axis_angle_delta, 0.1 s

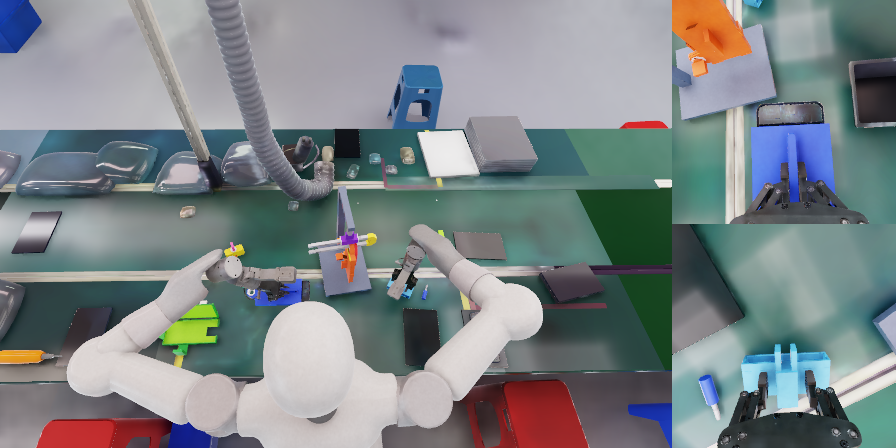R 417 -294 41, -11 7 -99, 50 87 1, 38. L 353 111 175, 10 -56 -82, -99 3 -14, 8. Camera -97 -16 1244, 55 -3 -84, -4 -100 2

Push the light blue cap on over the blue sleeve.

right position: 0.0 0.0 0.0; gripper: 4.2
left position: 0.0 0.0 0.0; rotation: -0.72 0.51 -0.46 0.1; gripper: 0.0
